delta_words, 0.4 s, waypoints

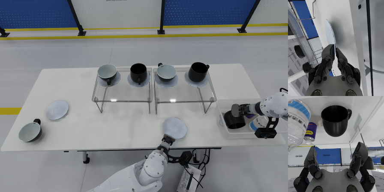R 468 636 346, 1 92 38, -100 0 3, 112. L 115 739 257, 43 53 74, -25 85 -46, 4. Camera 780, -2 82 57, 100 2 0

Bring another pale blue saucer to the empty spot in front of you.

R right 0 open 1 L right 3 down 19 near 1 tipaway 0 close 4
